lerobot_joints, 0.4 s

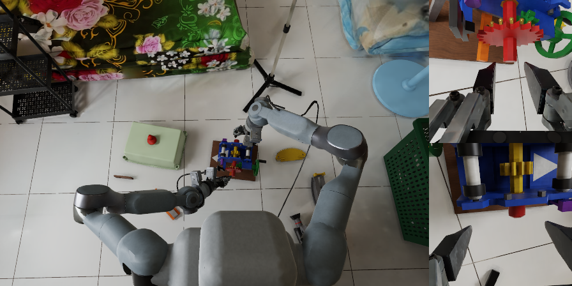R joints 24 65 -90 73 -15 30 -45, 523 -92 219, 1 14 -99, 11 98 14, 78. L joints 19 -42 73 -109 -107 -13 -24, 343 -15 176, 43 -57 -70, -10 -80 59, 29. Camera 59 51 1515, 32 0 -95, 0 -100 0
{"right_j1.pos": 24.2, "right_j2.pos": 65.2, "right_j3.pos": -90.2, "right_j4.pos": 73.4, "right_j5.pos": -15.1, "right_j6.pos": 30.4, "right_j7.pos": -45.4, "right_grip.pos": 77, "left_j1.pos": 18.9, "left_j2.pos": -42.2, "left_j3.pos": 73.0, "left_j4.pos": -109.5, "left_j5.pos": -107.3, "left_j6.pos": -13.0, "left_j7.pos": -24.2, "left_grip.pos": 29}

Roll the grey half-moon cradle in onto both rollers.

{"right_j1.pos": 28.6, "right_j2.pos": 50.2, "right_j3.pos": -94.1, "right_j4.pos": 87.5, "right_j5.pos": -22.9, "right_j6.pos": 32.2, "right_j7.pos": -43.3, "right_grip.pos": 94, "left_j1.pos": 18.7, "left_j2.pos": -41.2, "left_j3.pos": 73.1, "left_j4.pos": -110.7, "left_j5.pos": -107.2, "left_j6.pos": -13.0, "left_j7.pos": -24.4, "left_grip.pos": 29}
